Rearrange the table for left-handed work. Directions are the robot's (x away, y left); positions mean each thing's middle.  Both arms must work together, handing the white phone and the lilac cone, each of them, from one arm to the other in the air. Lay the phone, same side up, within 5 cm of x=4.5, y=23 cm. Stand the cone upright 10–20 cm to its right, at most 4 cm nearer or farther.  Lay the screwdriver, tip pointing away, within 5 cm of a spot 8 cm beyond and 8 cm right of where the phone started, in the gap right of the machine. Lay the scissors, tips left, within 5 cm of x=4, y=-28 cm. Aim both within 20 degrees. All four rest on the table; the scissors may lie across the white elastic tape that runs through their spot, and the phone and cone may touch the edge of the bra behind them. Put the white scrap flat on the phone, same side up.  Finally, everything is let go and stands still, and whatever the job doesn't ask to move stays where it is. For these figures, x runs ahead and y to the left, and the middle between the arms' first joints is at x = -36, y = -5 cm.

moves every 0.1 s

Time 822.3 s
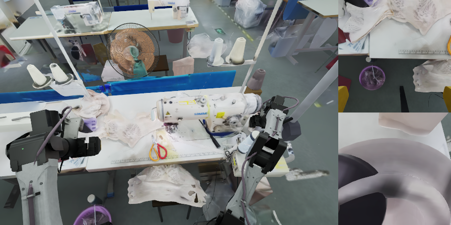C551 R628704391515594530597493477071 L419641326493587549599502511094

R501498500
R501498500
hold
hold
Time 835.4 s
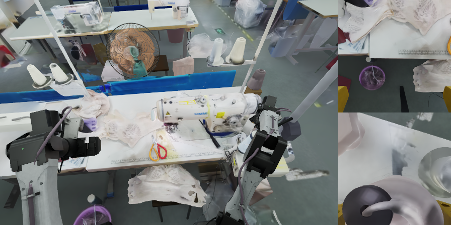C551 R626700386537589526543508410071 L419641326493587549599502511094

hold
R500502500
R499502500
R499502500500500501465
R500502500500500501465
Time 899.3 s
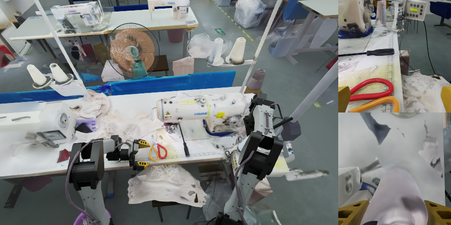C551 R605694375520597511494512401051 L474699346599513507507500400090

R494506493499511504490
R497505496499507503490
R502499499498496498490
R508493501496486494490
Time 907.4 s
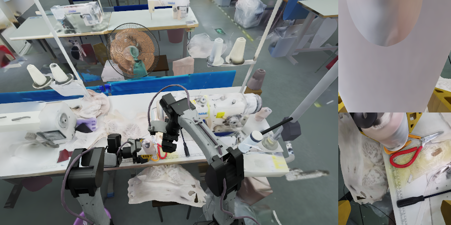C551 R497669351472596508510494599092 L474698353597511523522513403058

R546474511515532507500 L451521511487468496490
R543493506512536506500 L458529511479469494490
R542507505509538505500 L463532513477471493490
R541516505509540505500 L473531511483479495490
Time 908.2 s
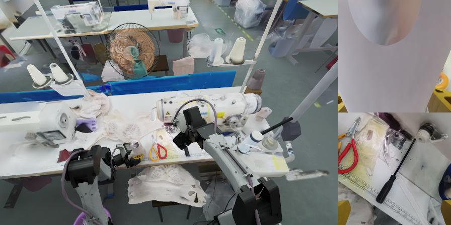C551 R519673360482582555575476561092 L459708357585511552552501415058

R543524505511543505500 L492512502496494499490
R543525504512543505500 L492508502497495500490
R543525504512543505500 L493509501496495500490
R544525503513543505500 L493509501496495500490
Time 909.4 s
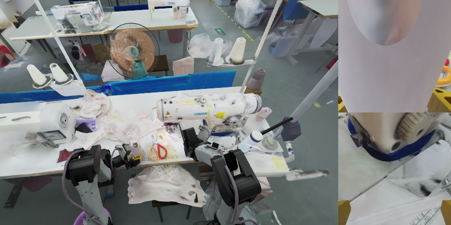C551 R550705368554561559580486442092 L457711357582512556557497418058

R543516506522543502500
R531504505519531501500
R520496500514519500500
R511490499509510498500
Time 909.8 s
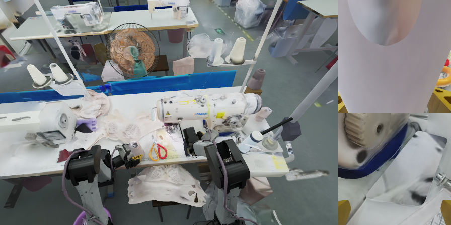C551 R557710370567555549561497421092 L457711357582512556557498418058

R508490500506506497500
R508491499504504497500
R507493498502504497500
R506494498502503497500
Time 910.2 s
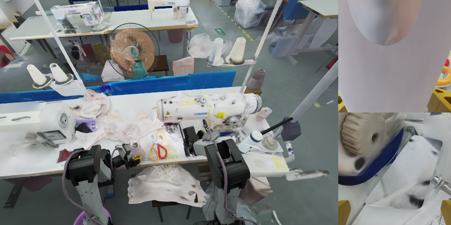C551 R558708370569553549558499418092 L457711357582512556557498418058

R504495499
R502497500
R501498500
hold
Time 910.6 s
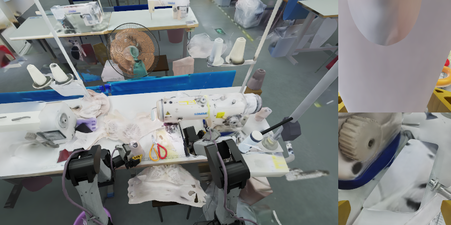C551 R559708370571551548557499418092 L457711357582512556557498418058

hold
hold
hold
R504505502500502501500 L500500500500501500533
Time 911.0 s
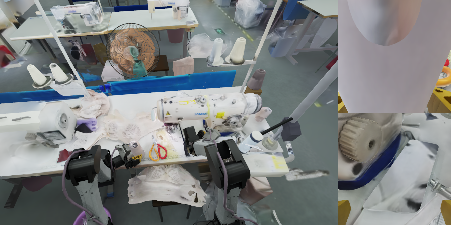C551 R559708370571551548556499417092 L457711357582512556557498418064

R508510505500505500500 L500500500500501500533
R511514508500507500500 L492496494500501500520
R511518509500508500500 L484492489
R508517504499505500500 L475485482
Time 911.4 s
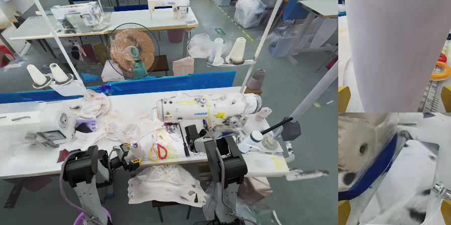C551 R563711372574551544551500414092 L454711355581513556558493419090

R505515502499503500500 L471478479505502502500
R502514501 L473470479507503503500
R502515501 L477464480509504503500
R502515501 L484458484511504504500
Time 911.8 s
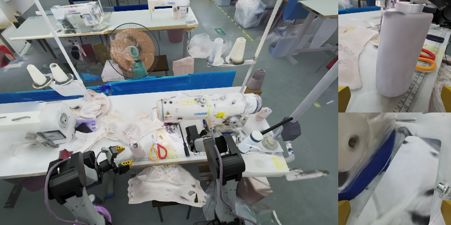C551 R564714373575551543549502413092 L444704348581515557559487420090

R502515499 L488456488512504505500
R501513498497500499500 L493467496513504505500
R501511497497500499500 L495477503515504506500
R501509497497499499500 L498488504510503504500
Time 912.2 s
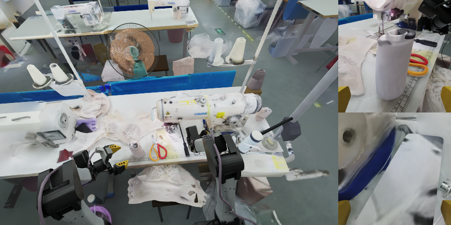C551 R564715373575551543549502413092 L442697345582514556557493418090

R501509497497500499500 L499491503506502502500
R501509496496500499500 L499491504505502502500
R501509496496499499500 L499491504504501501500
R500508496496499499500 L499492503504501501500
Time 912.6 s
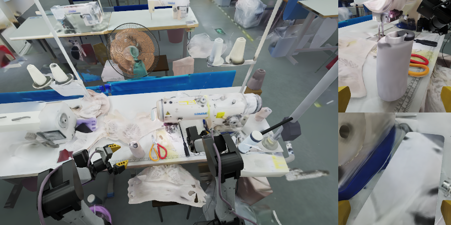C551 R564716373575551543549502413092 L442696346582513556556497417090

R500505497497499499500 L499494502
R500504498 L500497501
R500503498
R500502498
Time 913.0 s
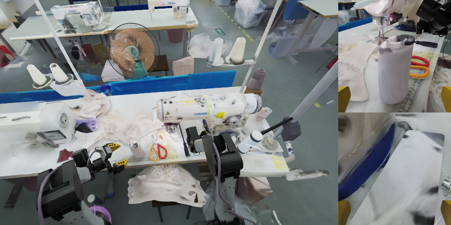C551 R564717373575551542549500413092 L441695346582512555556499417090

R500501498
R500501498
hold
hold
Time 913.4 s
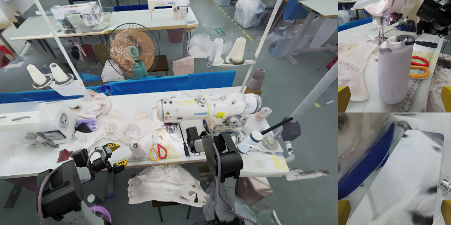C551 R564717373575551542549499413092 L441695346582512555556498417090

hold
hold
hold
R500500501500500500495
R500500501500500500495
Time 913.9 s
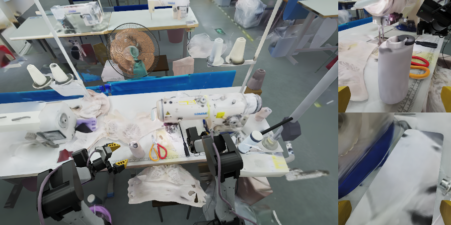C551 R564717372575551542549499413089 L441695346582512555556498417090

R493498500501500500494
R487497500501500500494
R483497500502500501494
R479496503503500501494
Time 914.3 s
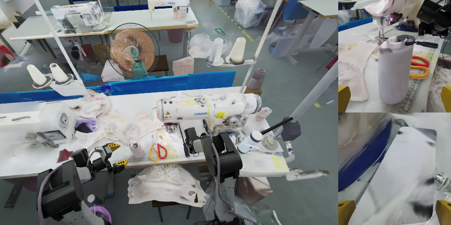C551 R563717371576551541549496413080 L441695346582512555556498417090

R478497504504500502494
R478497505505500502500
R483498506505501502500
R488497507505501502500
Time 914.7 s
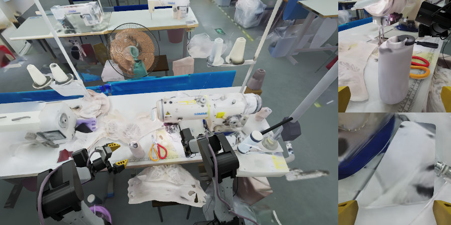C551 R559717370576551541549496413076 L441695346582512555556498417090

R492497508504501502500
R493497507504500502500
R493497507504500502500
R493497507504500502500
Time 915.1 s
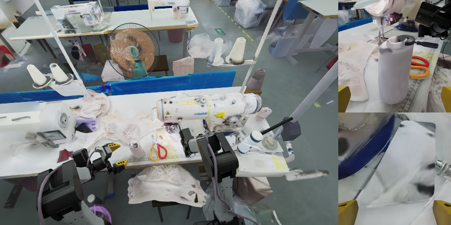C551 R558717370576551541549497413076 L441695346582512555556498417090

R493497507503500502500
R495498505
R498499503
hold
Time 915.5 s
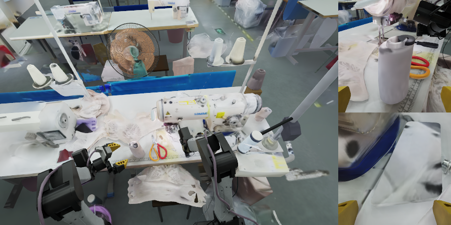C551 R557716372575551542549500413076 L441695346582512555556498417090

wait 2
R503501498500504500505
R507501496500508499505
R510501496502512499500
R512499497505514499500
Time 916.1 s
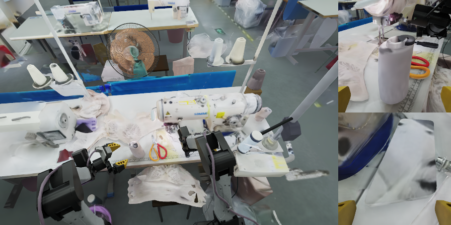C551 R557717370578552535543496410080 L441695346582512555556498417090

R512499496506512499500
R511500494506509499500
R512499492505507498500
R513499492503506497500
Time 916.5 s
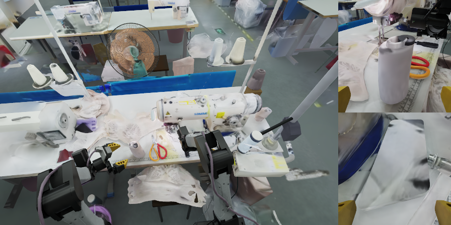C551 R558717369581550531536500407080 L441695346582512555556498417090

R512499493502505497500
R511500494501504497500
R515500497500503497500
R519500500500503497500
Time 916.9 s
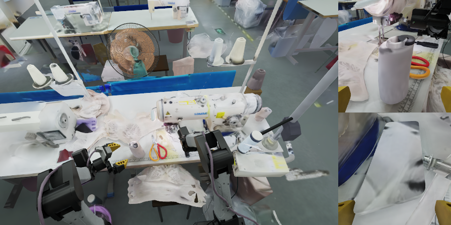C551 R560717369582549530534501406080 L441695346582512555556498417090

R523500501499503497500
R524500501497503497500
R522501500496502497500
R520501501497501498500
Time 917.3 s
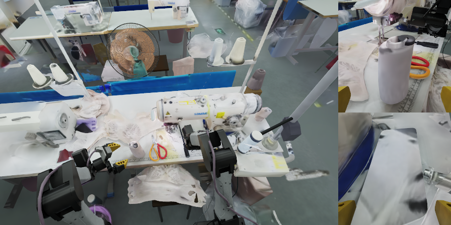C551 R565717370583549528530502405080 L441695346582512555556498417090

R515501500497500498500
R511501497496500498500
R507502495496500498500
R507502495497500498500
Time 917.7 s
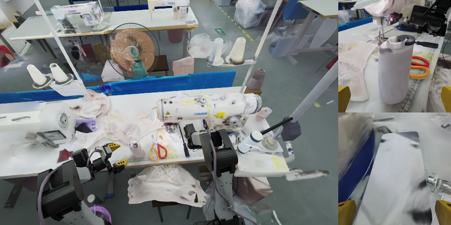C551 R566717371583549528531502405080 L441695346582512555556498417090

R507502495497500498500
R507502495497500498500
R506502495
R505501495
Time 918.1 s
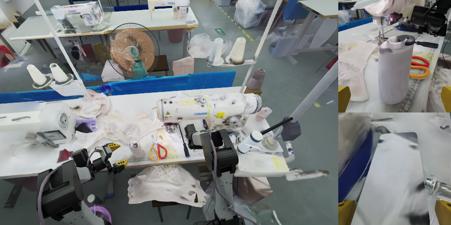C551 R568717371583548527531500405080 L441695346582512555556498417090

R503500497
R502500497
R501500498
hold
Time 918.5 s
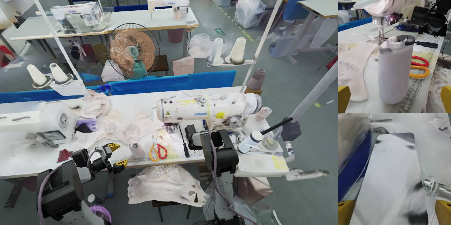C551 R568717370584548527531499405080 L441695346582512555556498417090

hold
hold
R497500502500503501465
R494499504501505501465
R495500503501505500476
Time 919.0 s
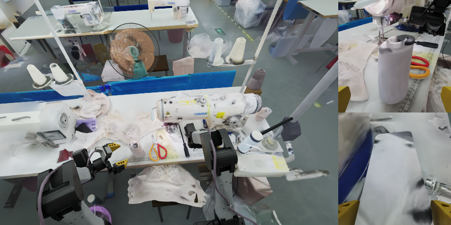C551 R567717371584549524529498404070 L441695346582512555556498417090

R496501503503503499476
R493494502503501499476
R489487501
R481483498
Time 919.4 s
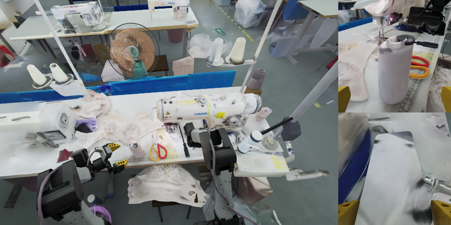C551 R566716371584550522527497404070 L441695346582512555556498417090

R475479495503500499490
R471478494505499499490
R469478493507498499490
R469478494508497500490
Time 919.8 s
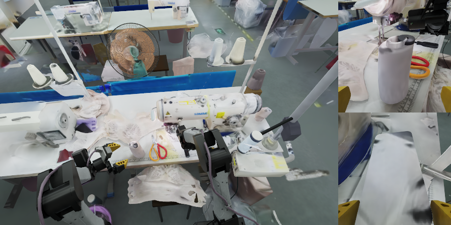C551 R558713366585548522530491405070 L441695346582512555556498417090

R468477497510497502490
R474478502510497503490
R482478507511498503490
R490478509511499503490
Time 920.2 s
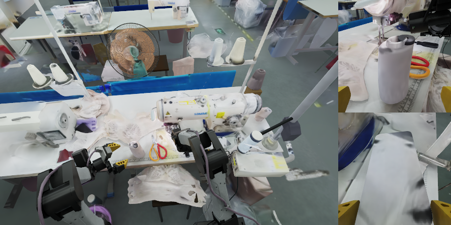C551 R553713364584549524532491406070 L441695346582512555556498417090

R492478509510499502490
R492479508509499501490
R493480508509499501490
R493483508508499501490
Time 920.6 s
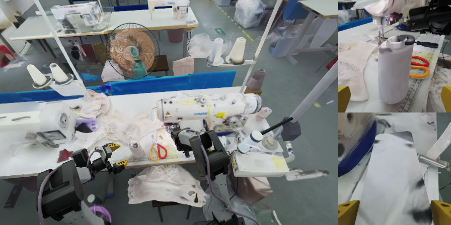C551 R552710364583550526532496405070 L441695346582512555556498417090

R495487506506499500490
R498492505503500499490
R499496504
R499497504
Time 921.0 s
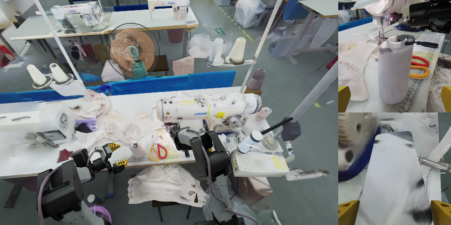C551 R551708365583549528532500405070 L441695346582512555556498417090

R499499502
hold
hold
hold
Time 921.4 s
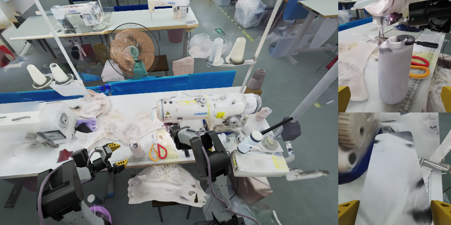C551 R551707366583548529532501405070 L441695346582512555556498417090

R500502500
R500502500
R500503500
R500503499
R500503499
R500503499
R493499496499498500490
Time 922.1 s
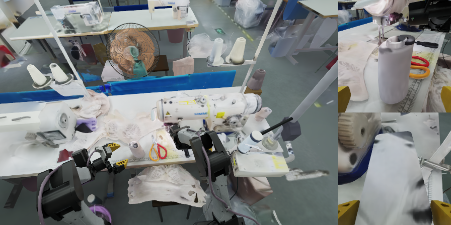C551 R551707366583548529533500405070 L441695346582512555556498417090

R487495492499497500490
R479490485499495501490
R475486479500495502490
R468478472501487504490
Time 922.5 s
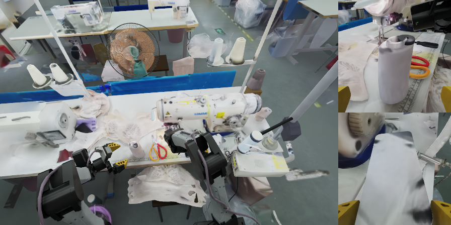C551 R543705361582548533540495408070 L441695346582512555556498417090

R462473466502480505490
R463473467500472505490
R467477473498467502490
R477482478494463498490
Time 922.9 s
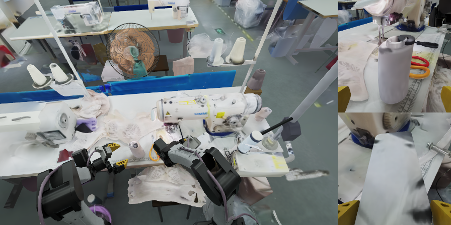C551 R529696353563550560565509424070 L441695346582512555556498417090

R482486480492461493490
R485489483491459490490
R485492484491457487490
R486495487491456486490
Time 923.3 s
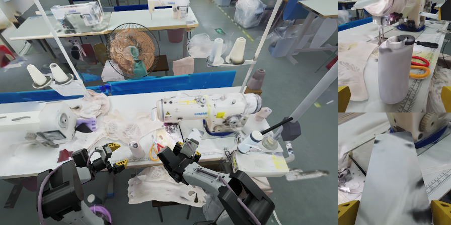C551 R523689350535547581588512454070 L441695346582512555556498417090

R484498489492455486490
R481500491493453488490
R479501492494452489490
R477501493496451491490
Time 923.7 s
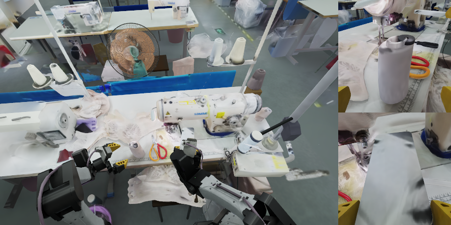C551 R519686348505548588600504492070 L441695346582512555556498417090

R472500493498450493490
R469498492499448495490
R466496490500447497490
R464494489501445500490 L511484504501507507500
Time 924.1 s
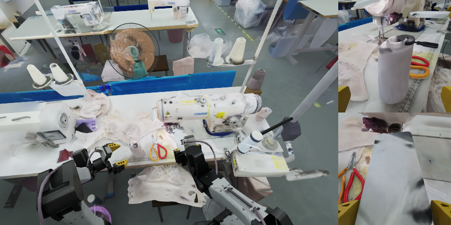C551 R517686349474551582595499531070 L442695345583513554556491417090

R462491487502444501490 L523468507501515514500
R461487486503443502490 L531450517515523525500
R459481488505443504490 L534445523529529532500
R460475489507443507490 L541459516525531530500
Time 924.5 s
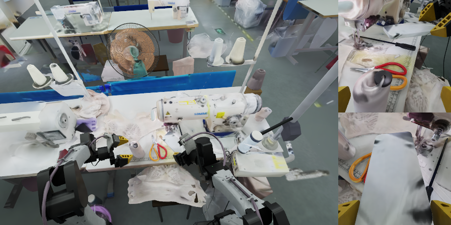C551 R511688348444557560573501568070 L454681347590529532536490407090

R462472488508443508490 L545471511519532527500
R464471487509444510490 L549484507511532524500
R467468488511444512490 L551493506505531523500
R474469490512458513490 L547498504502528520500
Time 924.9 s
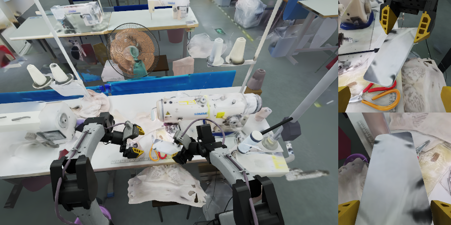C551 R505687346425561525536506593070 L472671347587548502502500400090

R481470493515472515490 L542499504501525518500
R487473493512483514490 L524503505502516512500
R490478493507488513490 L510506506503508507500
R492479495504490512490 L500506505501503503500
